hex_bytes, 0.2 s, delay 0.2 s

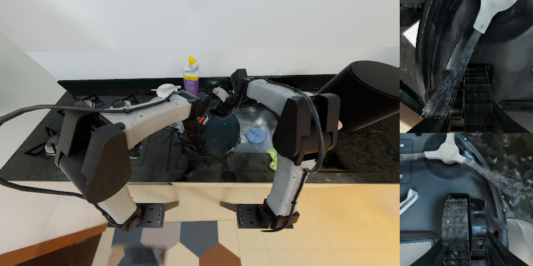R 110 491 426, -43 86 27, 53 0 85, 34. L -22 496 235, 8 100 -6, 52 1 86, 34. Camera 581, 1 87 49, 100 -1 0

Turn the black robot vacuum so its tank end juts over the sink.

8467EE83E86580C760FFF7A57F08197CE7E57ABFFF
